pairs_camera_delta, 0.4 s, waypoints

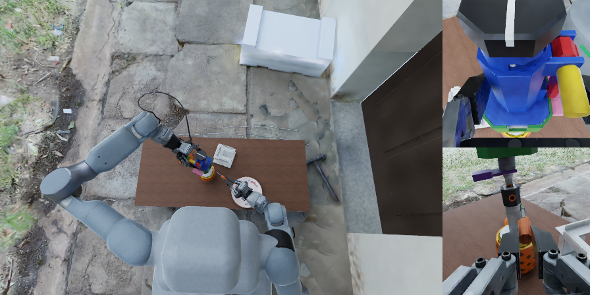R 17 154 1203, -76 -48 43, 61 -75 25, 13. L -87 66 1082, 71 53 47, -45 85 -28, 65. Camera 1529, 0 -31 -95

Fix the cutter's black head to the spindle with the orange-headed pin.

R: position x=+0 y=+0 z=+0 grip=-13 | L: position x=+1 y=+1 z=+10 rotation rx=-0.1 ry=+0.2 rz=-0.3 grip=-5
